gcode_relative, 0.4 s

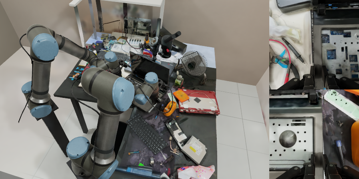R 607 -252 47, 27 4 -96, 16 -99 0, 18. L 558 69 46, 27 3 -96, 15 -99 1, 19. Camera -89 -786 1112, 46 50 -73, 73 -68 0

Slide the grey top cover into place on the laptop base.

T1 G91 G1 X16.2 Y1.1 Z-0.5 A0.2 B-0.1 C0.6 S0.1
T2 G91 G1 X12.2 Y1.3 Z0.6 A0.1 B-0.1 C0.8 S0.3
